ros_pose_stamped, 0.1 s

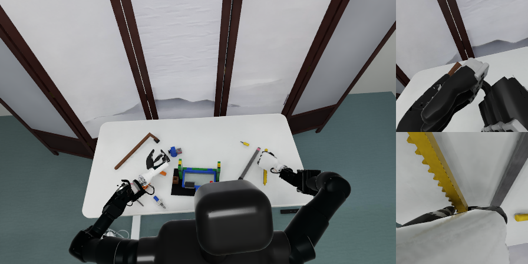R 465 -338 47, 38 -24 -89, 53 85 0, 18, tips -18 141 185, -14 178 188, -25 143 149, -46 148 144, -68 151 138. L 487 224 183, 97 19 -16, 13 -93 -34, 30, tips 44 115 189, 45 184 194, 49 130 148, 69 134 140, 89 138 129. Camera -104 41 1182, 57 -2 -82, -4 -100 -1
right_pose: {position: {x: 0.4650, y: -0.3383, z: 0.0474}, orientation: {x: 0.269, y: 0.935, z: -0.063, w: 0.222}}
right_gripper: {position: 0.0182}
right_thumb: {thumb_x: -0.0179, thumb_y: 0.1411, thumb_z: 0.1848}
right_index: {index_x: -0.0136, index_y: 0.1776, index_z: 0.1884}
right_middle: {middle_x: -0.0250, middle_y: 0.1427, middle_z: 0.1491}
right_ring: {ring_x: -0.0464, ring_y: 0.1477, ring_z: 0.1436}
right_little: {little_x: -0.0677, little_y: 0.1506, little_z: 0.1381}
left_pose: {position: {x: 0.4872, y: 0.2237, z: 0.1833}, orientation: {x: -0.761, y: 0.058, z: -0.622, w: 0.174}}
left_gripper: {position: 0.0295}
left_thumb: {thumb_x: 0.0440, thumb_y: 0.1154, thumb_z: 0.1893}
left_index: {index_x: 0.0447, index_y: 0.1844, index_z: 0.1940}
left_middle: {middle_x: 0.0493, middle_y: 0.1302, middle_z: 0.1485}
left_ring: {ring_x: 0.0693, ring_y: 0.1343, ring_z: 0.1401}
left_little: {little_x: 0.0894, little_y: 0.1379, little_z: 0.1294}

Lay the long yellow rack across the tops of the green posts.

right_pose: {position: {x: 0.4639, y: -0.3042, z: 0.0811}, orientation: {x: 0.340, y: 0.921, z: 0.027, w: 0.190}}
right_gripper: {position: 0.0000}
left_pose: {position: {x: 0.4609, y: 0.1771, z: 0.2032}, orientation: {x: -0.729, y: 0.090, z: -0.659, w: 0.163}}
left_gripper: {position: 0.0258}
left_thumb: {thumb_x: 0.0439, thumb_y: 0.1146, thumb_z: 0.1893}
left_index: {index_x: 0.0446, index_y: 0.1845, index_z: 0.1940}
left_middle: {middle_x: 0.0493, middle_y: 0.1302, middle_z: 0.1484}
